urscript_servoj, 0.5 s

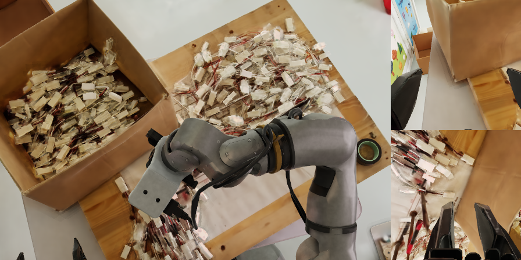R joints -116 -52 67 -12 33 46 78, 262 0 178, 18 28 -94, 84 46 30, 21. L joints 31 60 72 -51 -104 55 11, 231 216 147, 92 -23 -32, -24 -97 1, 82. Camera 107 19 873, 25 -14 -96, -48 -87 0
servoj([-2.0224, -0.9022, 1.1724, -0.2050, 0.5718, 0.8083, 1.3528]) # right
rq_move(190) # right
servoj([0.5363, 1.0524, 1.2527, -0.8906, -1.8238, 0.9684, 0.1849]) # left
rq_move(0) # left

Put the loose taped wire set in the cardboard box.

servoj([-1.9180, -0.9429, 1.1891, -0.5184, 0.6286, 0.8178, 1.2841]) # right
rq_move(189) # right
